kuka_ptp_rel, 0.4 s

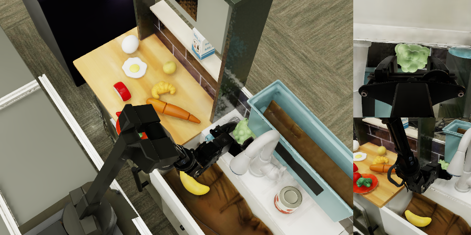R joints -9 30 44 -15 -58 1, 384 -28 174, 96 6 -28, -8 100 -6, 46. Camera 45 -243 993, 27 37 -89, 81 -59 0

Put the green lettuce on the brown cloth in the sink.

PTP_REL {A1 -1.25, A2 -7.27, A3 6.48, A4 -1.59, A5 0.75, A6 0.59}
GRIP(39.4)
